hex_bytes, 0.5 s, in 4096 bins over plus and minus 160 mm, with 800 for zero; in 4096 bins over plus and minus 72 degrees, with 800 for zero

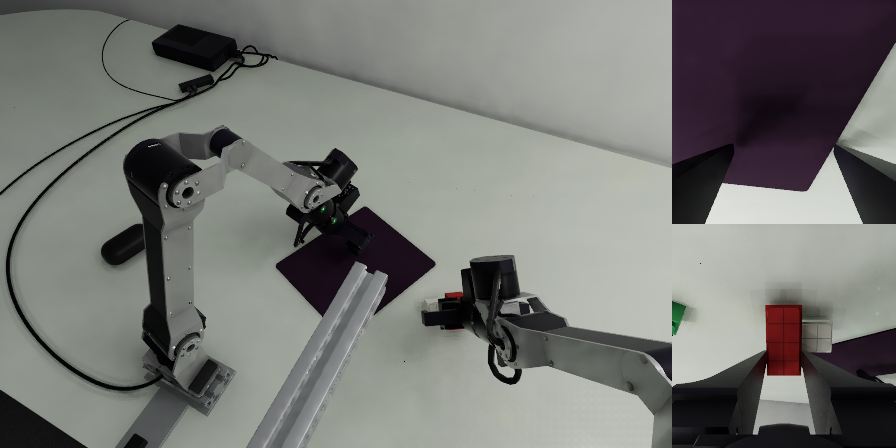R 214 665 350, -5 79 61, -100 1 -9, 32. L 18 702 529, 33 90 28, -74 6 67, 88. Camera 718, 0 78 62, 100 0 0

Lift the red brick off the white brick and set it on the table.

7E98018037FF80E800C5D80B7E880A8038087F8000
